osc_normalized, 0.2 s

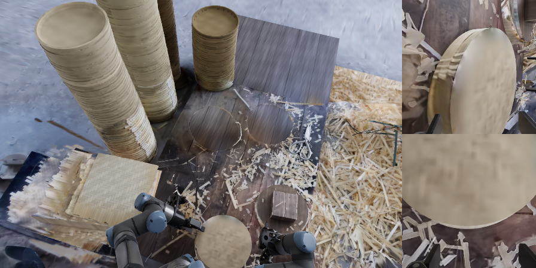R 330 -124 69, -3 41 -91, 100 7 0, 88. L 303 153 96, 6 -76 -64, 6 -64 77, 88. Camera -38 14 1502, 50 18 -85, 35 -94 0

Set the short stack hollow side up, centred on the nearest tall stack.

[0.000, 0.000, 0.000, 0.000, 0.000, 0.000, -1.00, 0.000, 0.000, 0.000, 0.000, 0.000, 0.000, -1.00]
